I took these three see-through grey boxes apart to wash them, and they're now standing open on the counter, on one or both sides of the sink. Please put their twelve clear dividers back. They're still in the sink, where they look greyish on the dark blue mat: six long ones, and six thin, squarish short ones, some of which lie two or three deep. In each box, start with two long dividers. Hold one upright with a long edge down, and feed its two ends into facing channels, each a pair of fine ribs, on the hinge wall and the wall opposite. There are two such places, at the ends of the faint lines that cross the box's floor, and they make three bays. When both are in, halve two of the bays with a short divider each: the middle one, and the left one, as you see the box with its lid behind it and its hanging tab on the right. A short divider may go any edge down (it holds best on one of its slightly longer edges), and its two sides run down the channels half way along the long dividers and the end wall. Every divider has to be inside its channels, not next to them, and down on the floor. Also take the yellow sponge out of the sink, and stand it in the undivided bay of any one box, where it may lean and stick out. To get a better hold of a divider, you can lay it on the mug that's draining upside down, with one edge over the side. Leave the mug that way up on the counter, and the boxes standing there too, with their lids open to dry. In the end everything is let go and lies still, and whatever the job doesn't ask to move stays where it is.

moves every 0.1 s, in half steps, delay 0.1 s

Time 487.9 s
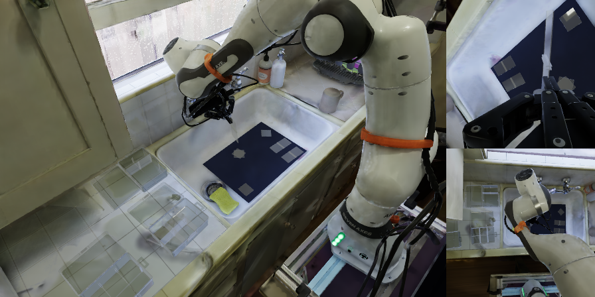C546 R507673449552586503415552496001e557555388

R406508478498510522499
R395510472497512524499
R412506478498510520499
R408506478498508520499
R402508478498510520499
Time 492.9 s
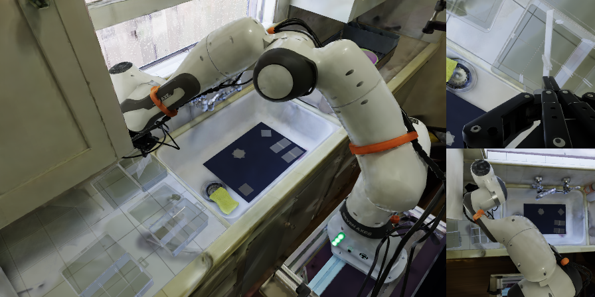C546 R430690424501600500402501522001e534578387

R502528504500500490499
R504530504500500492499
R504528504500500494499
R506520504
R506512504
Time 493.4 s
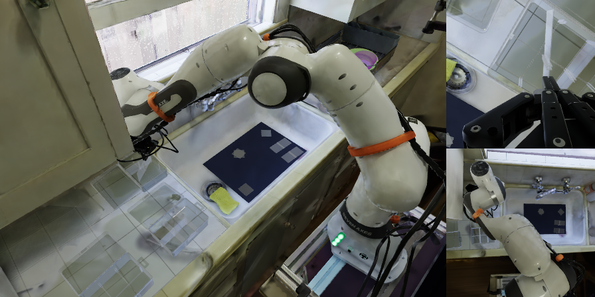C546 R430696424503600499402503522001e532581387

R504504504
R506500502502516496499
R508498500502532496499
R512500498500546496499
R514498494500554496499
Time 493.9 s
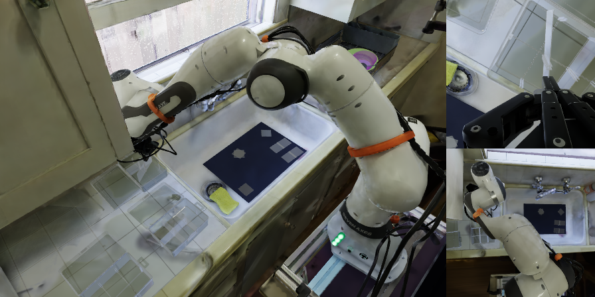C546 R430696424503600499405504531001e531582387

R516498492500558496499
R518496492500560496499
R520496490500560498499
R522496489500562498499
R522494491500546498499
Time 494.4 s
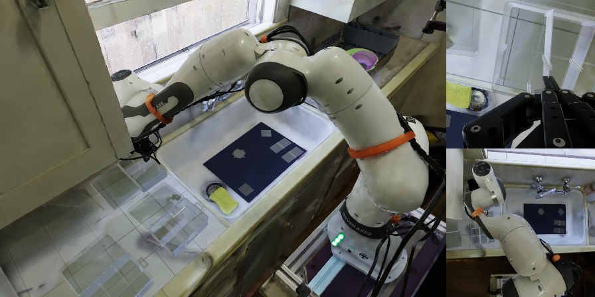C546 R430697424503600497420504560001e530582386

R522492491502530498499
R520490490502516498499
R520490490500510498499
R520490490500508498499
R520490490500508498499
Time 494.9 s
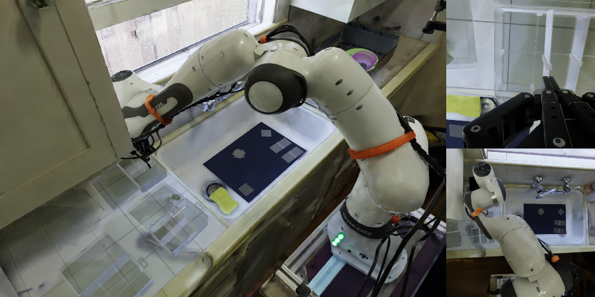C546 R431697424503600498427504568001e530581385

R520492492500506498499
R516496492
R512500496
R506504498
R502504500
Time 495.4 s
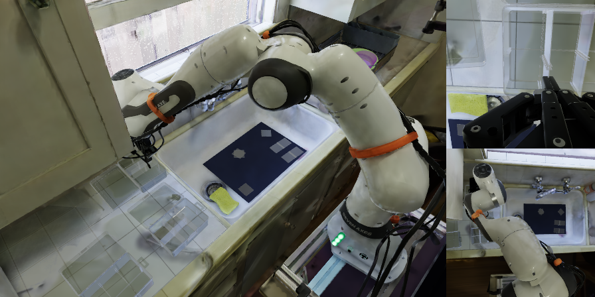C546 R433696422504600497429505570001e532579384

R498504502
R498502504
R496502504
R496502504
R496500504
R496500504
R496500504
R496500504
R496500504
R496502504
R496502502
R496502502
R498502502
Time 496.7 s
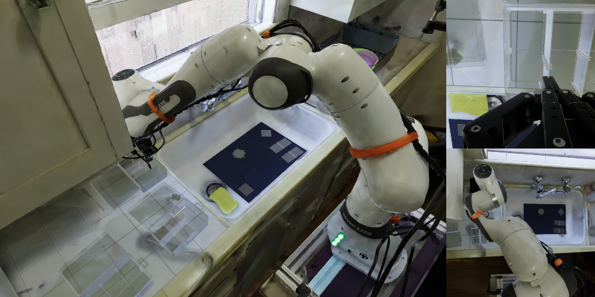C546 R433696423504600498429504570001e532579384

R498504500
R498504500
R498504500
hold
hold
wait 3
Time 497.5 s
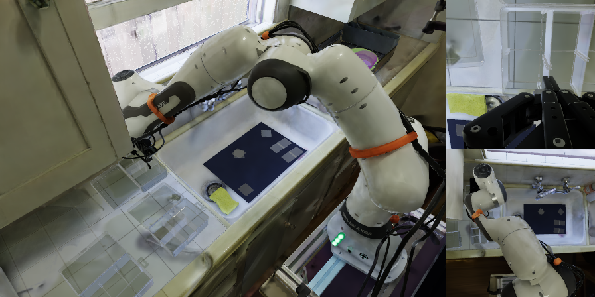C546 R433696423504600498428504570001e531579384

R502498496
R502502496500502498499
R504504494
R504504496
R504502496
R502502496
R502500496
R502500496
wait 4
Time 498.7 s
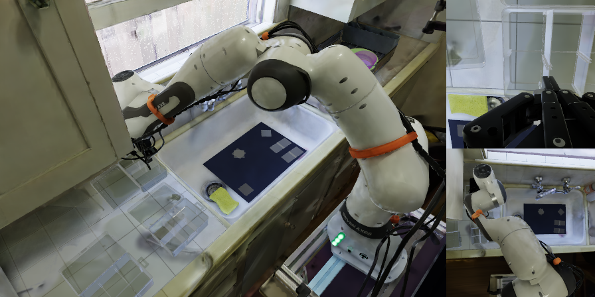C546 R433697422504600497429505570001e531580384

hold
hold
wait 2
R502500504
R502500506
R502500504
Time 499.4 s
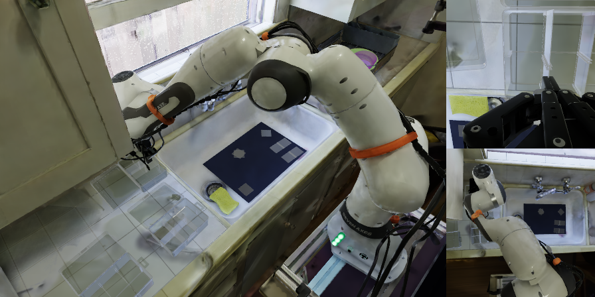C546 R433697422504600498429505571001e531580384

hold
hold
hold
hold
R498500500
R498502500
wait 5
R498504502
R498506502
R496506502
R496504502
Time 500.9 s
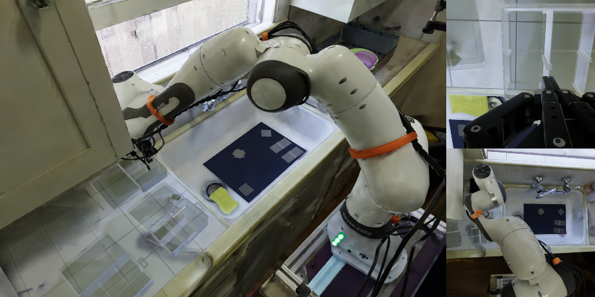C546 R433697423505600498429505571001e531580384

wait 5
R500502498
R502504498
R502502498
R502502500
hold
hold
R500502500
R500504500
R500504500
hold
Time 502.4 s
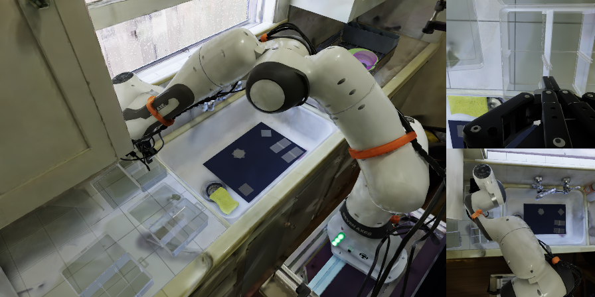C546 R433698423505600498429505571001e531581384

hold
hold
hold
R498502500
R498504500
R498504500
R498504500
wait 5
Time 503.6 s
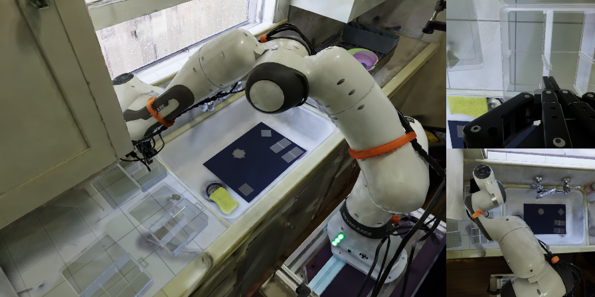C546 R433699423505600498429505570001e530581384

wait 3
R500502500
R500504500
R500504500
R500506498
R500504498
hold
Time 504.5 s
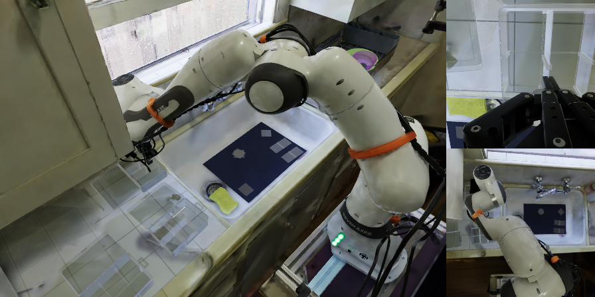C546 R433700423504600498429505570001e530581384

hold
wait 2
R500506498502502502499
R502510498504500504499
R504516496506500506499
R508520494506500506499
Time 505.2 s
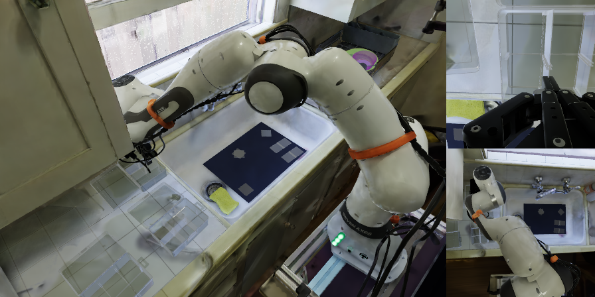C546 R432701423502600499429502570001e530582384

R512520494506502504499
R514518494506502504499
R514512494506502502499
R514510496506502502499
R516508496506502500499
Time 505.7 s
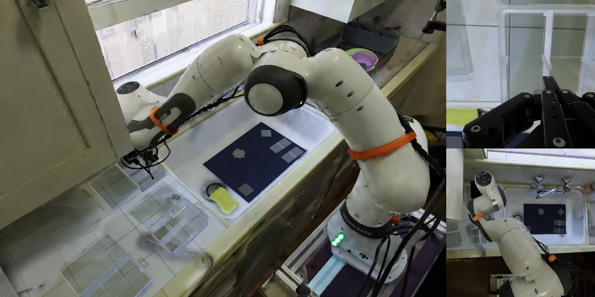C546 R431705422499600501428498570001e530582383

R516506496506502500499
R516506496
R518506496
R518506496
R518506496
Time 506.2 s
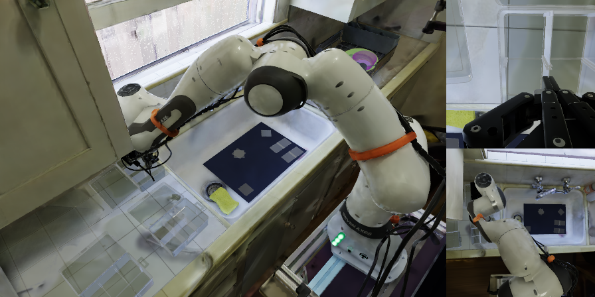C546 R431705422498600503428497569001e530581383

R518506496
R518504496
R518504496
R518504496
R518504496504504498517
R518504496502504498517
R518504496502504498515
R512498498
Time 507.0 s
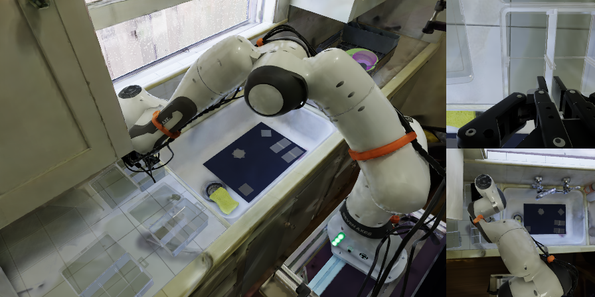C546 R433707422498600504428496570018e530581383

R506490500
R502486500
R500486500
R500492500
hold
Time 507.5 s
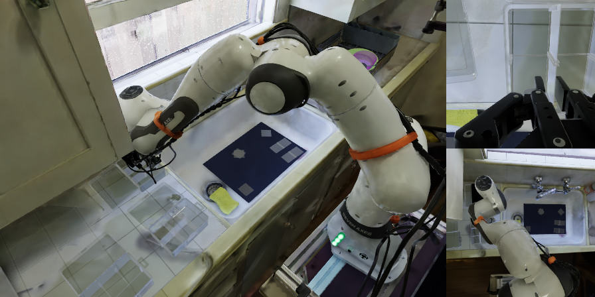C546 R433705422498600504429495570018e530580383

R502504498
R502506498
R500480500
R498456500
R502436502500498500500
